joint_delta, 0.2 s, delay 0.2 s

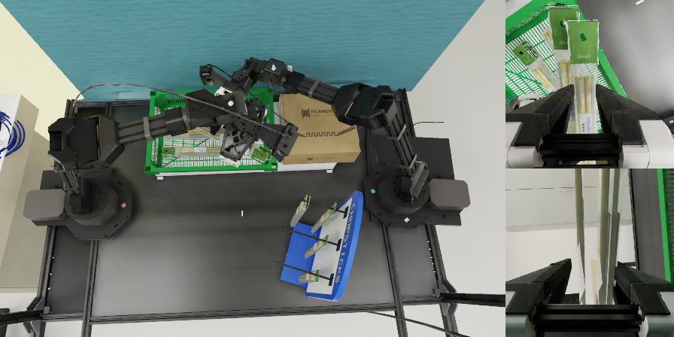R joints -29 38 -24 82 91 -13, 128 83 232, -84 52 -13, 11 -8 -99, 35. L joints 9 19 -26 1 97 38, 79 9 250, 0 0 -100, -88 48 0, 21. Camera -251 1 1032, 33 -1 -95, -4 -100 0

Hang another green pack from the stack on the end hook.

R500500500500500500495 L441421600501387438479
